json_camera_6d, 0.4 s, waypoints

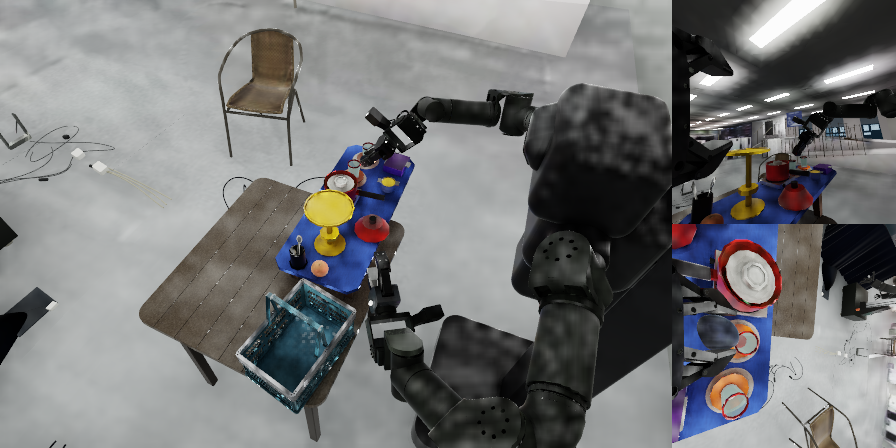R 108 -233 1439, -62 32 71, 34 -71 61, 45. L 96 89 985, -15 -87 48, -11 49 86, 82. Camera 1192, 0 -66 -75
{"right": {"position": [0.108, -0.233, 1.439], "rotation": [-0.705, -0.623, -0.339, 0.336, -0.714, 0.614], "gripper": 0.045}, "left": {"position": [0.096, 0.089, 0.985], "rotation": [0.983, -0.074, 0.170, -0.112, 0.494, 0.862], "gripper": 0.082}}

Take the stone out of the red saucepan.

{"right": {"position": [0.218, -0.278, 1.520], "rotation": [-0.684, -0.664, -0.304, 0.410, -0.694, 0.592], "gripper": 0.000}, "left": {"position": [0.097, 0.089, 0.985], "rotation": [0.983, -0.073, 0.169, -0.111, 0.495, 0.862], "gripper": 0.082}}
